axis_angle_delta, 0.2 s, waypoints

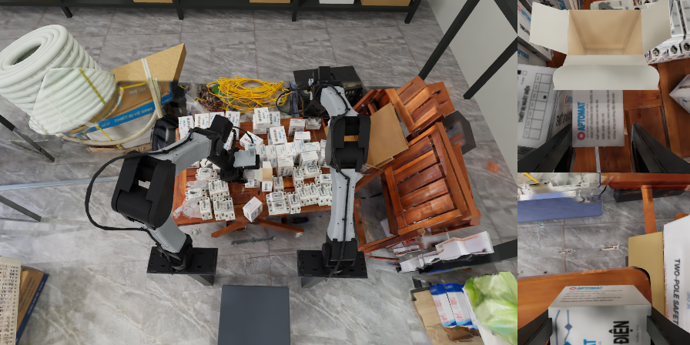R 566 -205 38, 39 2 -92, 5 -100 0, 50. L 271 49 73, 1 -52 -85, -100 -4 1, 44. Camera -154 -7 869, 48 1 -88, 2 -100 0

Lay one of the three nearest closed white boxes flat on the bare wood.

right position: -0.8 0.0 -2.5; rotation: -0.13 0.99 -0.01 2.5; gripper: 6.4
left position: 0.2 -1.4 -1.4; rotation: -0.88 0.47 0.09 1.4; gripper: 4.3
